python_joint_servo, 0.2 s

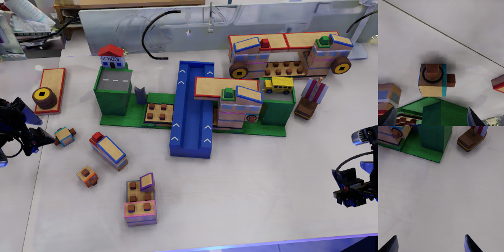R joints -17 48 45 -44 -22 -23, 259 -311 178, 68 19 -71, 26 -96 0, 53. L joints 13 109 81 -46 27 -118, 418 322 70, 31 -39 -87, 78 63 0, 62. Camera -2 0 710, 56 -2 -83, -2 -100 1
right.servo_j([-0.291, 0.842, 0.782, -0.765, -0.387, -0.400])
right.gripper.move(0.053)
left.servo_j([0.235, 1.899, 1.413, -0.807, 0.472, -2.058])
left.gripper.move(0.062)

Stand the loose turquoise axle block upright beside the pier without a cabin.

right.gripper.move(0.054)
left.servo_j([0.236, 1.914, 1.419, -0.790, 0.469, -2.067])
left.gripper.move(0.063)
